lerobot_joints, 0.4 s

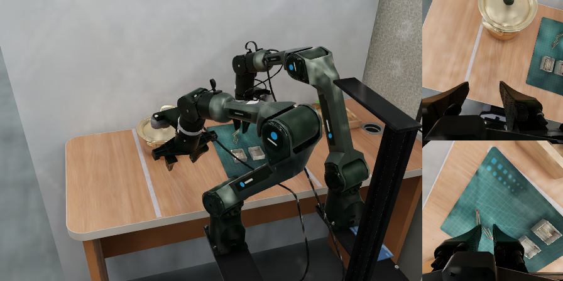R joints 17 120 -90 0 63 70, 398 -25 37, 5 2 -100, -79 -61 -5, 20. L joints 26 51 -29 -6 52 13, 168 219 112, 37 10 -92, 27 -96 0, 60. Camera -690 379 734, 81 -23 -54, -27 -96 0
{"right_j1.pos": 16.9, "right_j2.pos": 120.1, "right_j3.pos": -89.8, "right_j4.pos": 0.0, "right_j5.pos": 63.2, "right_j6.pos": 70.0, "right_grip.pos": 20, "left_j1.pos": 25.6, "left_j2.pos": 50.5, "left_j3.pos": -29.2, "left_j4.pos": -5.8, "left_j5.pos": 52.1, "left_j6.pos": 13.2, "left_grip.pos": 60}

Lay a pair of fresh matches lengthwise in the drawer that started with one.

{"right_j1.pos": 16.3, "right_j2.pos": 124.2, "right_j3.pos": -97.8, "right_j4.pos": 0.3, "right_j5.pos": 66.5, "right_j6.pos": 83.9, "right_grip.pos": 21, "left_j1.pos": 25.6, "left_j2.pos": 50.5, "left_j3.pos": -29.2, "left_j4.pos": -5.8, "left_j5.pos": 52.1, "left_j6.pos": 13.2, "left_grip.pos": 60}
